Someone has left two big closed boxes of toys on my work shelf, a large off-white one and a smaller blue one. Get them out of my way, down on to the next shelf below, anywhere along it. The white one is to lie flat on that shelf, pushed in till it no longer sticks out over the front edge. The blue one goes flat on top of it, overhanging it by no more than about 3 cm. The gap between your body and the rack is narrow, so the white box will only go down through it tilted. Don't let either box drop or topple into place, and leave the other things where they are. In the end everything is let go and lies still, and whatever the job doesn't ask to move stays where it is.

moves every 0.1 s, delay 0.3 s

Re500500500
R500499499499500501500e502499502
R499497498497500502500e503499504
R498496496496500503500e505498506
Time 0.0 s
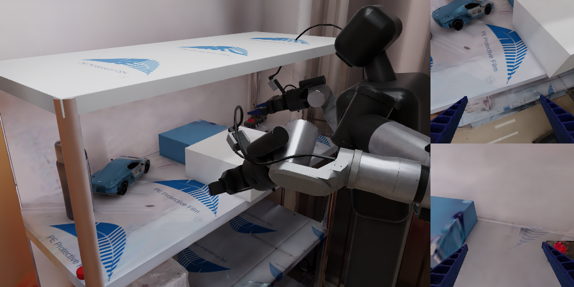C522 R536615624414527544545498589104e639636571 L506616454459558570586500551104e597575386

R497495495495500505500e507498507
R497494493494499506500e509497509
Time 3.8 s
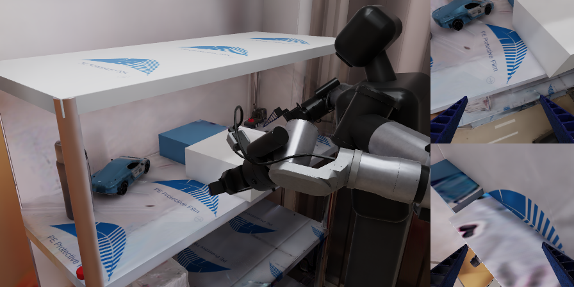C522 R551632580418556490554572457104e675594605 L506616454459558570586500551104e597575386

hold
L499502503500499497488
L497503506501497493488
L495506510502495488493
L493508513502493484500
L492510517502491481500
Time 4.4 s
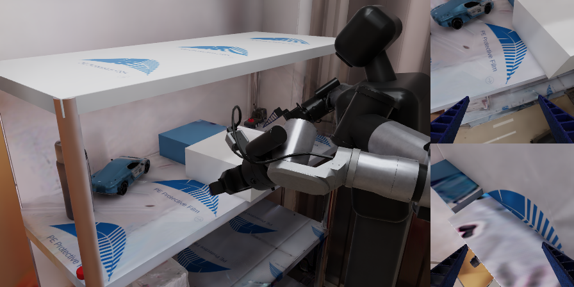C522 R551632580418556490554572457104e675594605 L506617456460560570585496552093e595573386

L491511519502490479500
L491511520502489478500
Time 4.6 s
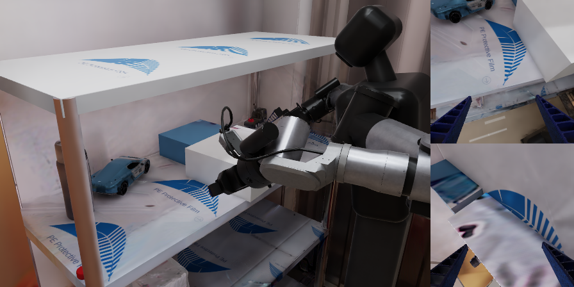C522 R551632580418556490554572457104e675594605 L505618459464563569581485556092e589569385

L491511520502488478500
L492511520501488479500
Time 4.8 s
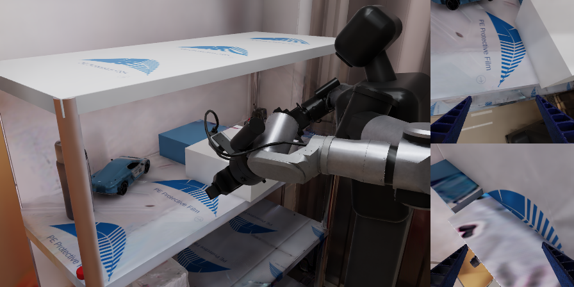C522 R551632580418556490554572457104e675594605 L503620463469567568573471562092e581564386

L492510521500487479500
L493509522500486479500
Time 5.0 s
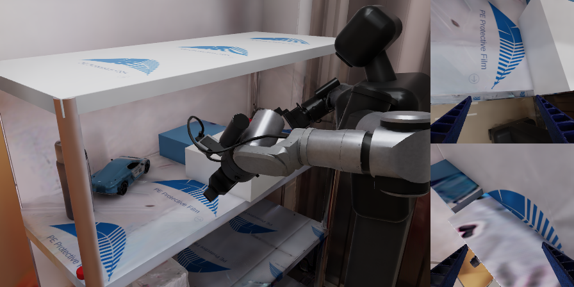C522 R551632580418556490554572457104e675594605 L501623467474570567562459567092e573559388

L493509522500486480500
L493509522500486481500
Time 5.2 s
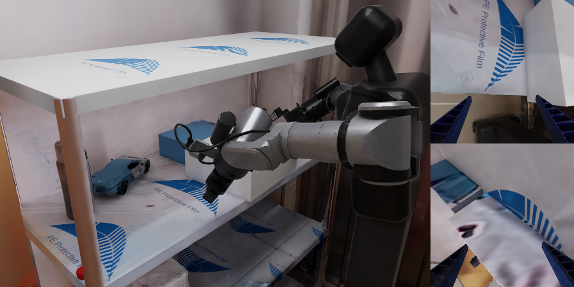C522 R551632580418556490554572457104e675594605 L500625472480573565547450572092e565556391

L494508523500485481500
L495508523499484481500
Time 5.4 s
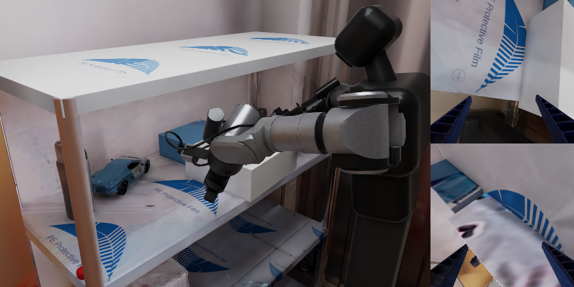C522 R551632580418556490554572457104e675594605 L499627477484576563531443576092e557554394

L495507523499484482500
L496507521499485484500
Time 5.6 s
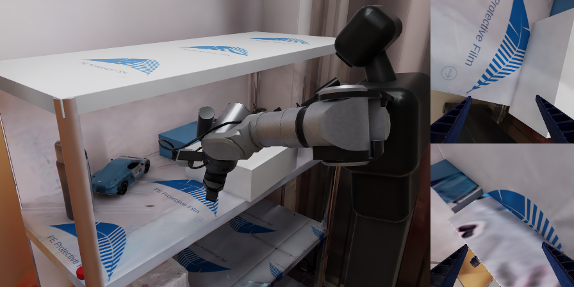C522 R551632580418556490554572457104e675594605 L498628481489578562514440579092e551553398

L497506519499487485500
L498504516499489488500
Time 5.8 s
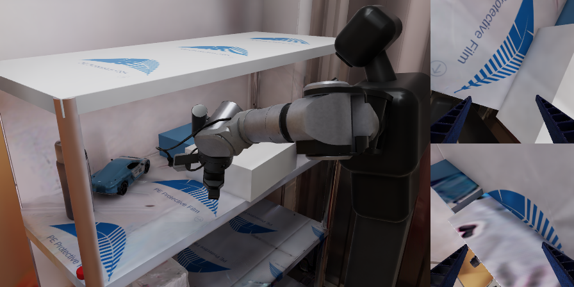C522 R551632580418556490554572457104e675594605 L497630487492580560495440580092e545552402

L498503513498490490500
L499503509498493494500
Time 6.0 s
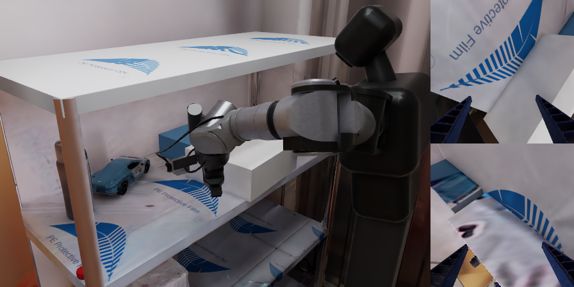C522 R551632580418556490554572457104e675594605 L496631491495581559480441579092e541553405

L499502507499496496500
L499500504
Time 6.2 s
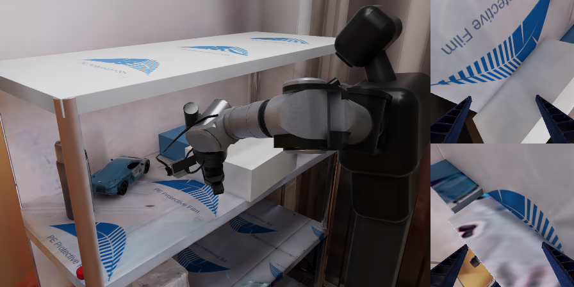C522 R551632580418556490554572457104e675594605 L496632493497582558470444577092e539553407

hold
hold
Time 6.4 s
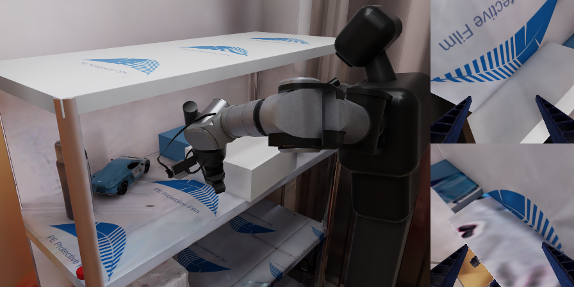C522 R551632580418556490554572457104e675594605 L496633495498582557466446577092e537553408

hold
R500501499500500500489 L500500504500497497500
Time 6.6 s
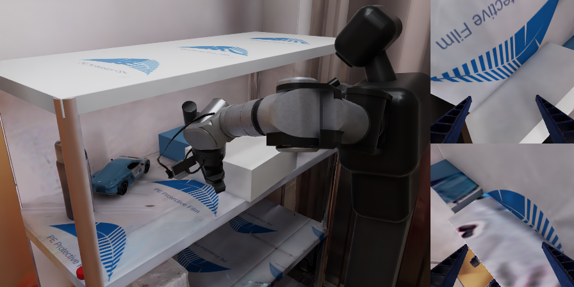C522 R551632580418556490554572457104e675594605 L496633495498582557465446577092e537553409

R499502498500500500489 L500501507500495495500
R498503496500500500493 L499503512499491492500
R497504495 L499504515498488488500
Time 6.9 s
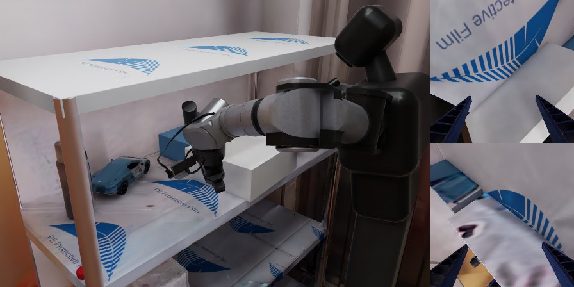C522 R551632580418556491554572457100e675594604 L496633496498582557463447576092e536553409

R496504495 L499505517498488488500
R495505495 L498505518498487488500
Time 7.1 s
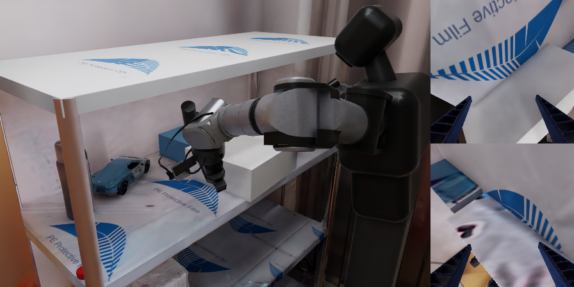C522 R551633579418556491554572457093e674595604 L496633498500583556454450573092e534553411

R496504496 L499504516498488489500
R497504497 L499503513498489490500
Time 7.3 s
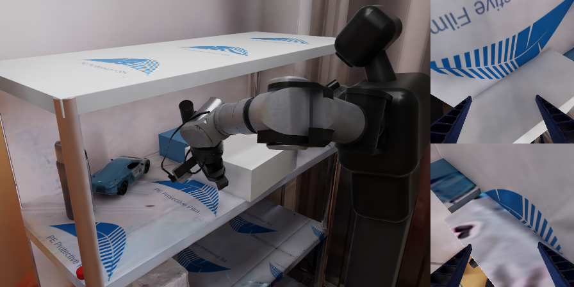C522 R550634578418556491554572457093e674597604 L496634501502583555443456569092e532554414

R496502497 L501502510498492493500
R496501496 L502502510498495495500
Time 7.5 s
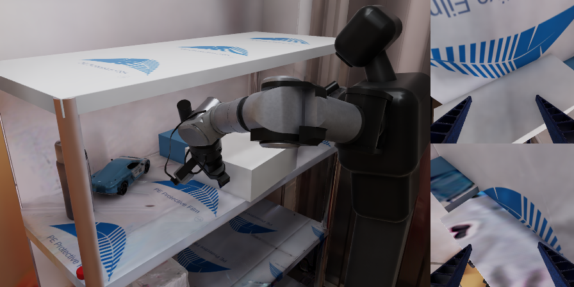C522 R549635577418556490554572457093e673599604 L495635505504584554433462564092e529554417

R494499491499499500500 L506501511499498497500
R492498487 L510500512
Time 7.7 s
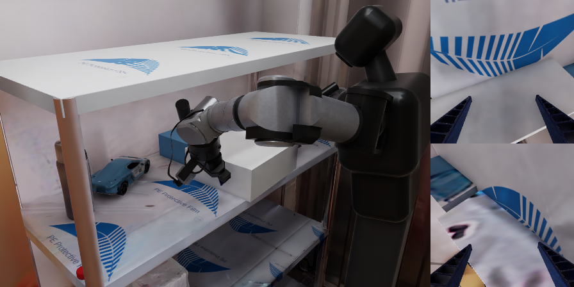C522 R549636576418556490555572457093e672600603 L496635507506584554427467560092e528554420

R491496486499499501500 L512499512501501500500
R491496486 L512499512
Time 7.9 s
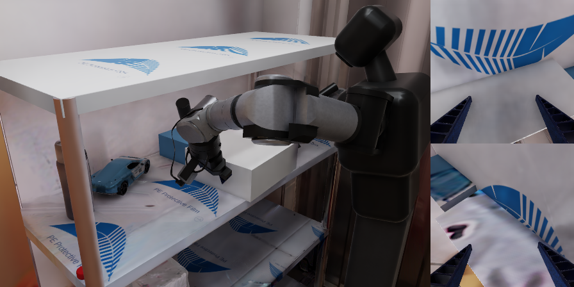C522 R548636575418557490555572457093e670602603 L496635510507585553425469559092e527554421

R494497490499499501500 L509500509501502499500
R495496489 L510499509
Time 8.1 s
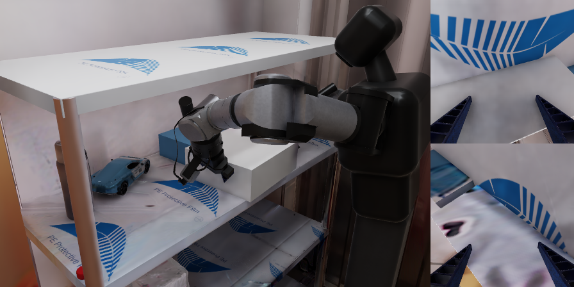C522 R546635572418556489555572457093e668604603 L498635512507584553425469559092e527554422

R496492490498498502500 L509496509
R496488490498498503500 L508492509
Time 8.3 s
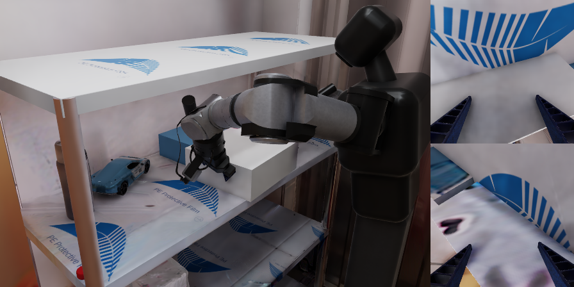C522 R545635572418557490555572457093e667605603 L499635512506584553425469559092e527554422

R496483490499498503500 L507488509502502500500
R495479490499498504500 L506484510
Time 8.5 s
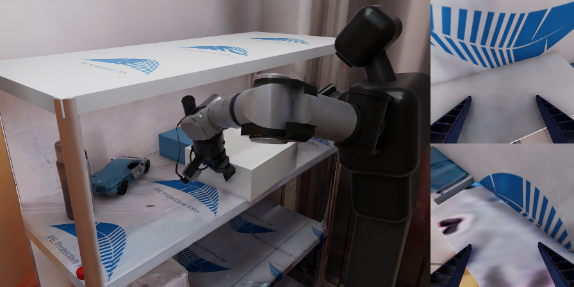C522 R545635572418557490555572457093e666605603 L499635513507584553425469559092e527554422

R495482489499497504500 L507487510
R496487489498497503500 L508492510
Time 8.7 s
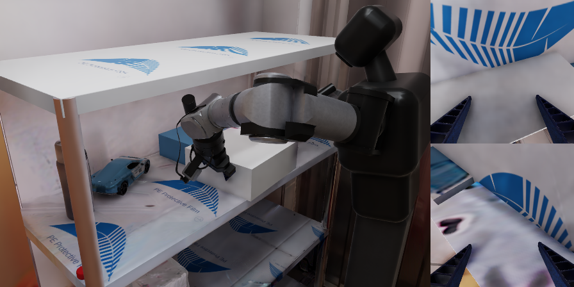C522 R545635572418557491555572457093e666605603 L499634513507585553425469559092e527554422

R496489489498498503500 L508494509
R496490489498498503500 L508494509
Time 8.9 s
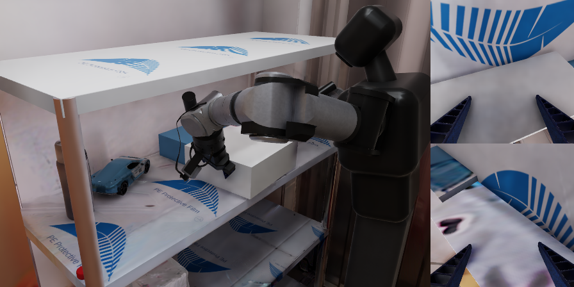C522 R544633572418556491554572457093e665604603 L498632513506584553425468559092e527553422

R497490489498498503500 L508494509
R497491489498498503500 L508495509
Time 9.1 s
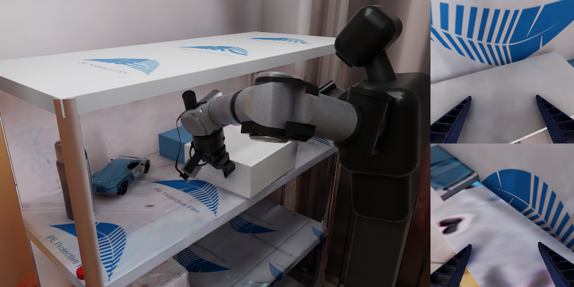C522 R544632572418556491555572457093e665604604 L498632513506585553425468559092e527553422

R497491489498498503500 L508495509
R497491489498498503500 L508495509
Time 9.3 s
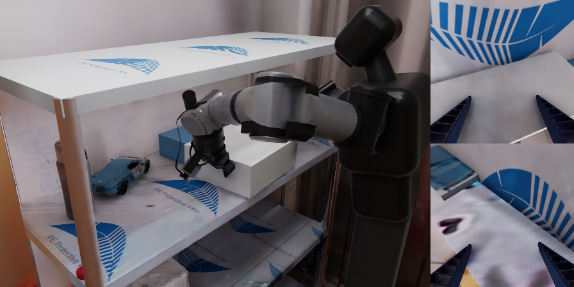C522 R544632572418556491554572457093e665604604 L498632513506584553425468559092e527553422

R497491490498497503500 L508495509
R497491489498497503500 L508495509
R497490490498498503500 L508495509
R497490489498498503500 L509495509
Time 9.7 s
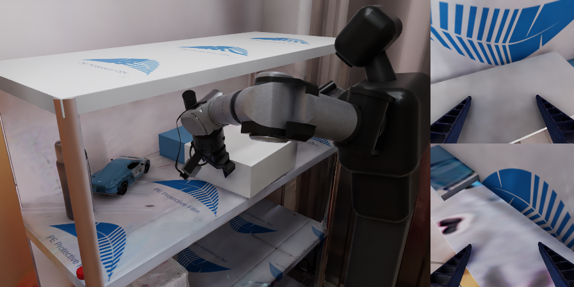C522 R544632572418556491554572457093e665604604 L498632513506584553425468559092e527553422

R497491489498498503500 L509495509
R497488486498496505500 L510492507503502500500
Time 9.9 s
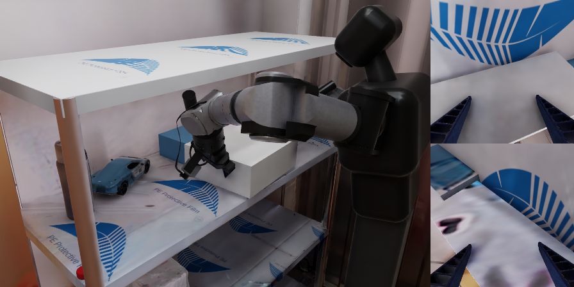C522 R544632572418556490554572457093e665604604 L498632513506584553425468559092e527553422

R498486484498495508500 L511490505504502502500
R501482481499493511500 L513487502506502504500
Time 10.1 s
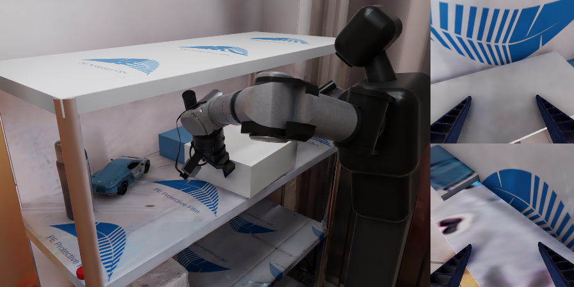C522 R544632572418556491554572457093e666604604 L498632513506584553425468559092e527553422

R504480479499492513500 L515486500508503504500
R508477476500490516500 L518484497510504506500
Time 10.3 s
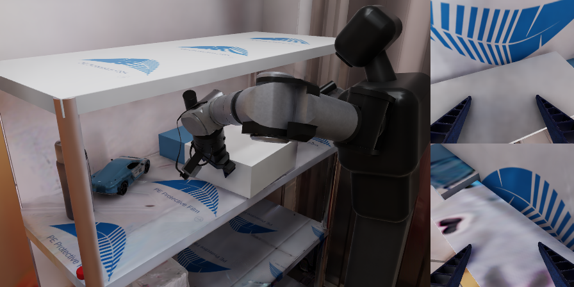C522 R544632571416554489553574458093e667604603 L498631512504584554426466558092e529553420

R511476475500489517500 L522482494511504508500
R515477474501488518500 L526483492511504509500
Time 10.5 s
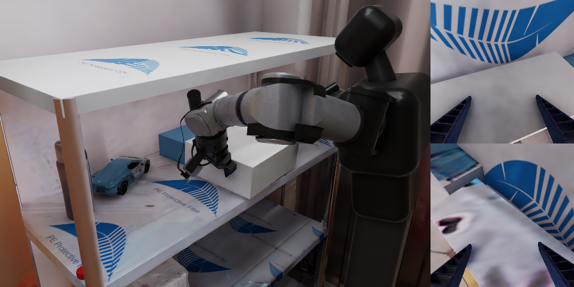C522 R545629569413547486549578461093e671603602 L499629510500581558428460557092e532553415

R518479473503488518500 L528485490511504509500
R522483473504490517500 L533489489512505509500
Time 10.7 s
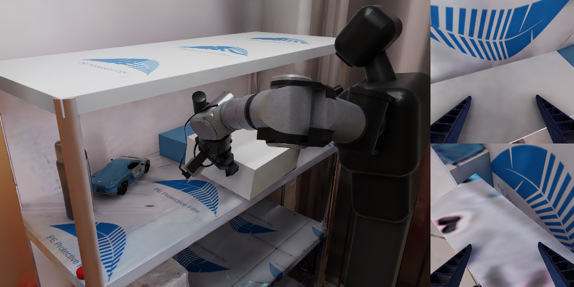C522 R547626566410538480542584466093e676600601 L501626508496577564432451554092e537552409

R524485472506490517500 L536492488513505510500
R528491471507492517500 L539498486514505510500
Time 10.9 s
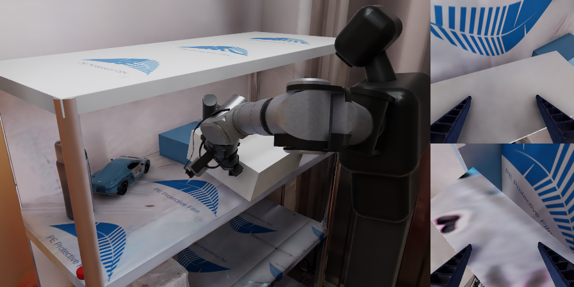C522 R551623562407527474534590472093e680595602 L504623504490571569437441551092e544553402

R530495471509494517500 L542502486514506510500
R531502471509498516500 L543508486514507510500
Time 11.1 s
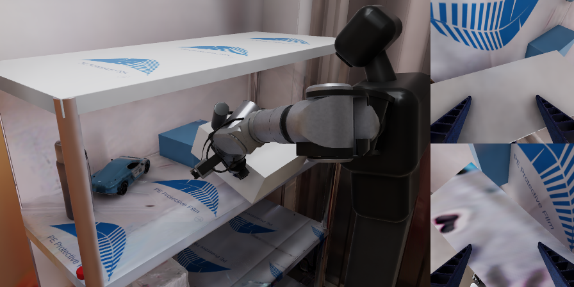C522 R556621557407518469525595479093e683591601 L508621500485564576444432547092e554555396

R530505472510500516500 L542510487515507510500
R530511475509502515500 L542516489516507510500
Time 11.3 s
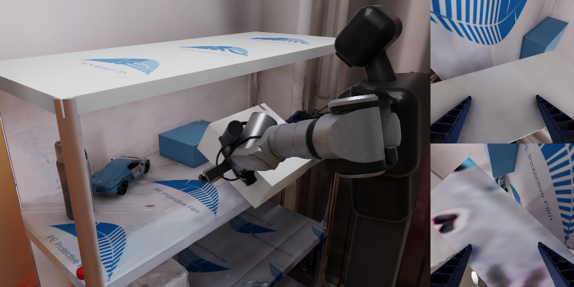C522 R562621553406510466515598488093e687591599 L514622496481555581452422541092e564560390

R529516478510503515500 L541518491516507510500
R527521479510503515500 L539523492516506511500
